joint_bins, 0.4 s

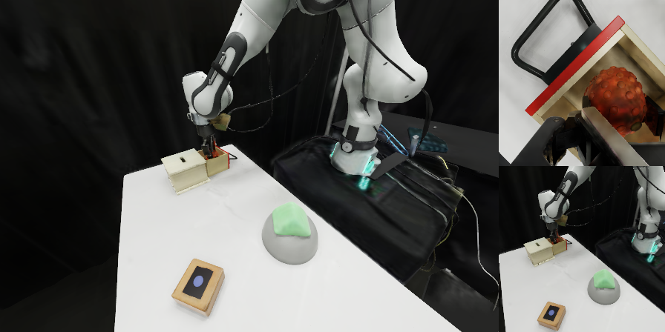R joints -20 33 -19 -111 13 141 -12, 472 -386 79, -3 -1 -100, 57 82 -2, 54. Camera 660 289 469, -41 -72 -56, -85 52 -3

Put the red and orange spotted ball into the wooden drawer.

127 131 129 128 129 131 128 40
